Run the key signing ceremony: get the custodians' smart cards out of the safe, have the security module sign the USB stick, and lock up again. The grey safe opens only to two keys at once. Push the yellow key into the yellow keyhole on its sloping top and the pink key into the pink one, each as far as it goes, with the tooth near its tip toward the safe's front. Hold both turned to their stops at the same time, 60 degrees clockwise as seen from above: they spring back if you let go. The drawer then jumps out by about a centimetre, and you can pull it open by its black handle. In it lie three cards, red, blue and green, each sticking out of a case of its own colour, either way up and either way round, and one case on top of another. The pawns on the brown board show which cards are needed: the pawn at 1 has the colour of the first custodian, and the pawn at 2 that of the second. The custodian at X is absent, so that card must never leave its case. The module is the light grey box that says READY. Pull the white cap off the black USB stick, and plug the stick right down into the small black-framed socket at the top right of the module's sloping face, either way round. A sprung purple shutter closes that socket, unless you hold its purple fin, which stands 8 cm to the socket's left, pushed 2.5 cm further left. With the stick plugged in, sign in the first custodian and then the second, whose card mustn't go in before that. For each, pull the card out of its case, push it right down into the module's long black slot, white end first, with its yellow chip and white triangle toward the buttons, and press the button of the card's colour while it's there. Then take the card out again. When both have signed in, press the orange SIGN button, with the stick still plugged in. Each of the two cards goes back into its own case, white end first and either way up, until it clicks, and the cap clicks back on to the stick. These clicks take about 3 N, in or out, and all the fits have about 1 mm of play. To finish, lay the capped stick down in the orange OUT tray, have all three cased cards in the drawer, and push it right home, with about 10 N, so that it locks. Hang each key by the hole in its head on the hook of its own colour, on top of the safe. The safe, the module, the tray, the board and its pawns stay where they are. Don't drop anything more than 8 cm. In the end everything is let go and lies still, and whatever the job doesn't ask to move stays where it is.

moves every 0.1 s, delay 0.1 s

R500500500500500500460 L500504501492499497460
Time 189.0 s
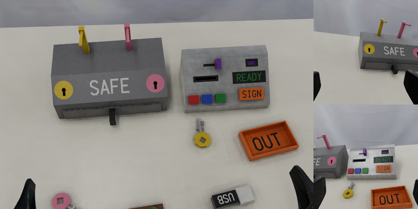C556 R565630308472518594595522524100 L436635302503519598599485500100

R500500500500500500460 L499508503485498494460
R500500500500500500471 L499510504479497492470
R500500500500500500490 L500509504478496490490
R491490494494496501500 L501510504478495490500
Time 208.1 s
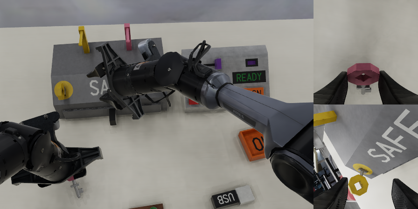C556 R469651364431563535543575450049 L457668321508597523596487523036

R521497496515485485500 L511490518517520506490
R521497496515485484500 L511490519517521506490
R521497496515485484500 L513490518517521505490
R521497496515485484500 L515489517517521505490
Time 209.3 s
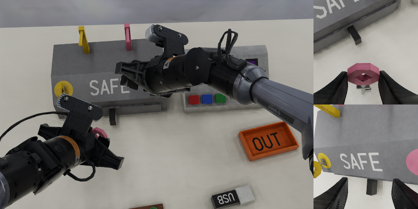C556 R489650364445574540583554514049 L471658336523577559590507456036

R522498497512484483500 L521491518515521502490
R523498496512484483500 L523490517514522502490
R523498496511484483500 L523489517514522501490
R523497497511484483500 L525487519514522500490
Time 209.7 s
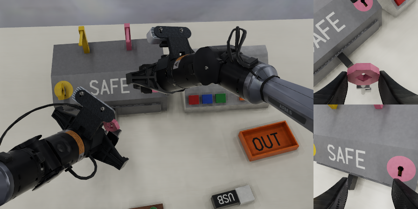C556 R495649364451576542586537535049 L477656341535569564576518438036

R523497497511484483500 L525485521514522499490
R523498497511484482500 L524485521514522499490
R523498497510484482500 L523486519514523499490
R523498497510484482500 L523487517514523499490
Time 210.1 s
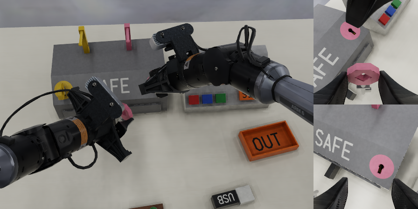C556 R502649364457579544583517553049 L484652347551559562561527425036

R523497497509484482500 L523487517514523499490
R523497497509484482500 L523487517513523499490
R524497498509484482500 L523486517513523499490
R524498497509484482500 L523486517513523498490
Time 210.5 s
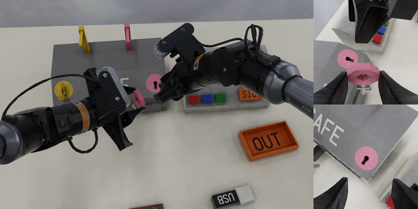C556 R509649365463581546574496567049 L491649353566551556541538417036

R524498497508484481500 L520489515513523499490
R524498498508485481500 L517492513513523499490
R524498498508485481500 L513497511511522500490
R524498498507484481500 L511501510510521500490
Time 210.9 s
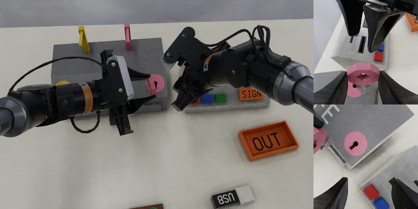C556 R515648365470582549559476577049 L497646358579543544521549416036

R522497498506485482500 L506506510506514500490
R519497498505487485500 L503509510503508500490
R517497497504490487500 L500510509502504500490
R513498497503493491500 L500507508
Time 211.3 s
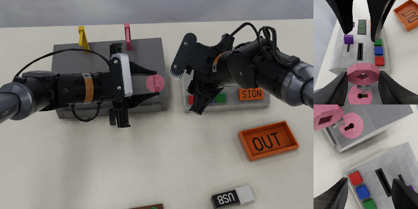C556 R521648365475583551541461583049 L499648361584541535508555417036

R512498497502494491500 L499504505
R512498497502494491500 L499501503
R512497498502494491500 L499500503
R513497498502493491500 L499500503
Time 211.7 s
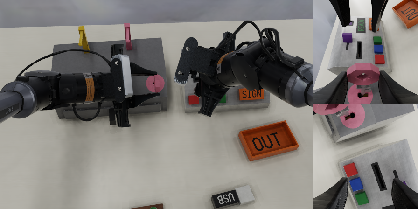C556 R524648365478583552531456584049 L499649362585541534507556417036

R512498497502494492500 L499500503
R509498497501496494500 L499500502
R506498497500499496500
R504498498
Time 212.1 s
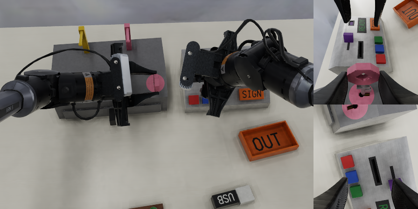C556 R526648365480583552523452585049 L499649363585540534507556417036

R503498498
R503497498
R502497498
R502497498
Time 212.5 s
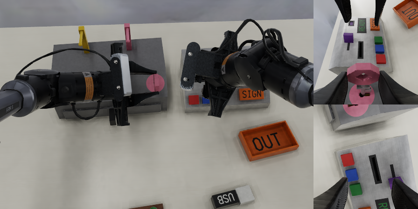C556 R527648365482583552522452585049 L499649363585540534507556417036

R501498499
hold
hold
hold
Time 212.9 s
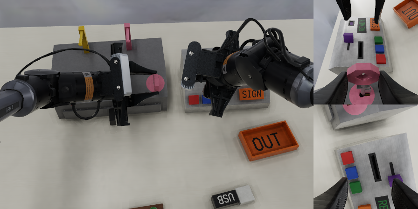C556 R528647365482584552522452585049 L499649363585540534507556417036

L502502501
L504504502502501500490
L503504503
L501503505
L500501504
L500499502
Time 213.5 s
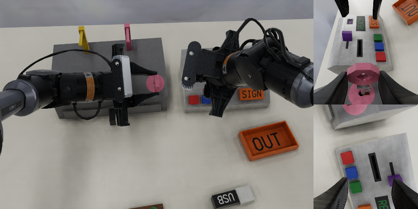C556 R528647365482583552522452585049 L499651364585540534505557418036

hold
L501498501
hold
hold
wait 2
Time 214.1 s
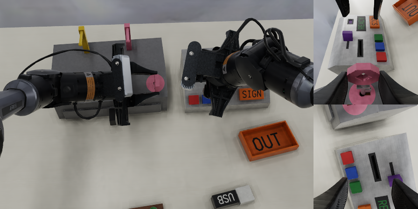C556 R528647365482583552522452585049 L499651364585540534506557418036

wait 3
L499501501
L499502502
L499503503
L500504503
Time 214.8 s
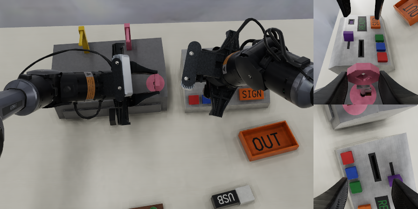C556 R528647365482583552522452585049 L500651364585539534506557418036

L500504502
L500503502
L499506505
L499508506
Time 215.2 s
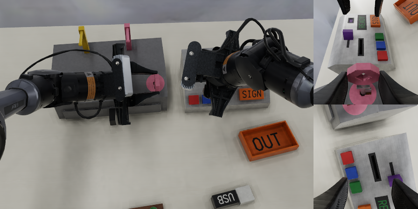C556 R528647365482583552522452585049 L499652365585540534506557418036

L500509506
L500508505
L500507505
L500507505
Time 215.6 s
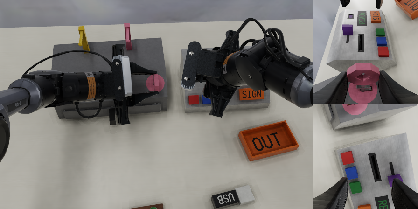C556 R528647365482583552522452585049 L499655367585540534506557418036

L500508505
L500506504
L500503502
L499503502
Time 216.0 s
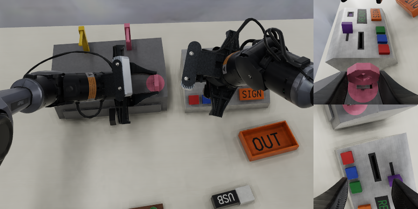C556 R528647365482583552522452585049 L499656368586539534506557418036

L499503503
L499503503
L499503502
L499503502
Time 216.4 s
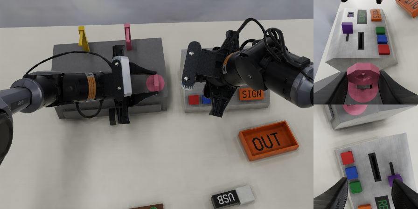C556 R528647365482583552522452585049 L499656368586539533506557418036

L499502502
L499502502
L499502502
L499502502
L499502502
L499502502
L499502501
L500501501
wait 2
R500500500500500500485 L500501501500499500515
R500500500500500500485 L500501501500499500515
R500500500500500500492 L500501501500499500513
L501498496
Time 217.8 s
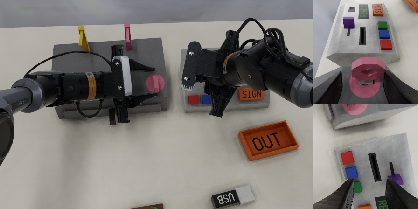C556 R528647365482583552522452585036 L498658370584540536507557418048

L502496495
L502496495
L502496495
R495499499502494495500 L494494492
R490497498504488489500 L485491490
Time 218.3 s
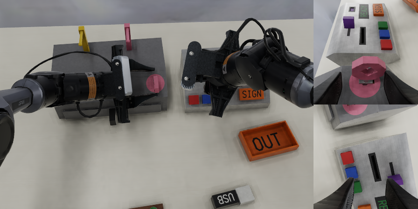C556 R528647365482583552522452585035 L498658369585540535507557418049

R487496498505484485500 L478487489499498500500
R487495499505483483500 L473485490498495501500
R488494501505483483500 L474485489495488502500
R489496502505483483500 L477485488493483501500
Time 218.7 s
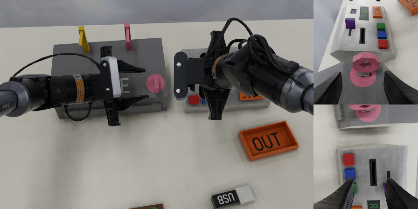C556 R523646363485583554500445584035 L492654366584540537510556418049

R490499502505483483500 L477489489491479502500
R489500502505483482500 L476491490490478501500
R489500501505484482500 L475493490490477501500
R489500501504484482500 L476494490490477500500
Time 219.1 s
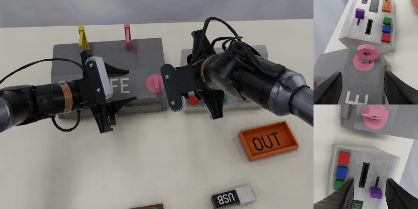C556 R520644363489581558475442577035 L485649361574544550527549417049

R489501501504484482500 L476494491491476500500
R489502502504483482500 L476494492491476499500
R489503502505483482500 L475495493491476499500
R489503502505483482500 L475496493491477498500
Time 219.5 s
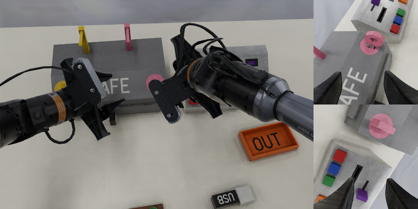C556 R516643362492579561451444567035 L478647357560549563547541422049

R489503502505484482500 L475497494491477498500
R489504502505484482500 L475498495491476497500
R489505501505484482500 L475499496491476497500
R489507501505483482500 L475499497491476496500
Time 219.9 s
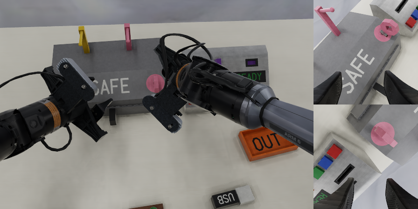C556 R512643362494576565430451552035 L471645355545554571566533433049

R489508502505483482500 L476500498490477495500
R489509501505483482500 L477500498490477495500
R489510501505483482500 L478501500490477495500
R488511501505483482500 L478501501491477495500
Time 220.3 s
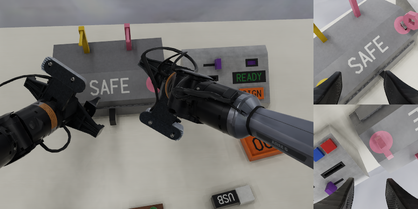C556 R508644361495572569414462534035 L464646354530559575583523449049

R487513500504483482500 L479501503491477495500
R487514500504483482500 L480500504491478494500
R487515500504482482500 L481500506491478494500
R487514500504482482500 L482501507491478494500
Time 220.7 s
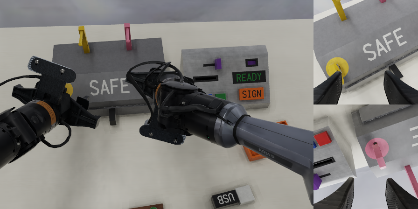C556 R505646361495569573404477516035 L457647354515566574594514468049

R488515501504483482500 L482504508490478494500
R488516502504483483500 L482508508489478494500
R492518509503488487500 L483510507489478494500
R496521514502492491500 L484512507489479494500
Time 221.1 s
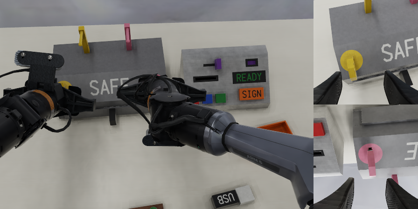C556 R501648361493565575400493497035 L452647357503572570599505491049

R498522518501496495500 L488514509492485496500
R499518520 L492515510495490498500
R499514520 L494514510497494499500
R499509515 L495509508499496500500
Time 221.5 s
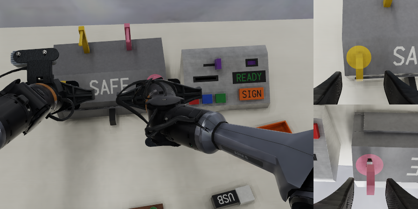C556 R500654365493565576400499492035 L449652359497577564600499506049

R499506510 L496506508
R499504506 L497505509
R499503505 L497506510
R500503505 L498506510
